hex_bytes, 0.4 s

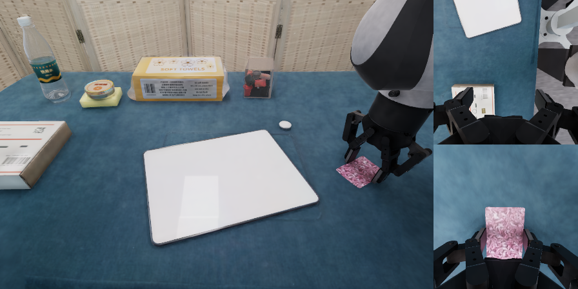R 290 326 320, -1 100 1, 48 1 -88, 50. L -250 41 236, 2 100 -4, -2 -4 -100, 85. Camera 342, 0 65 76, 100 0 0

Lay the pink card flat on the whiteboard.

7C17D075A80D803802A59800800800800800800003
